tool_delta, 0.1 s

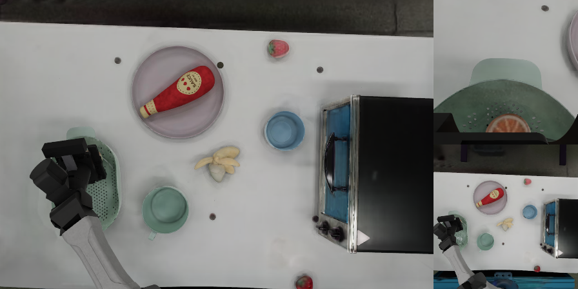R -319 989 -33, -9 80 59, 99 0 14, 48. Camera 1046, 2 100 2, 100 -2 0

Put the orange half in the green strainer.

R481494520501496499455
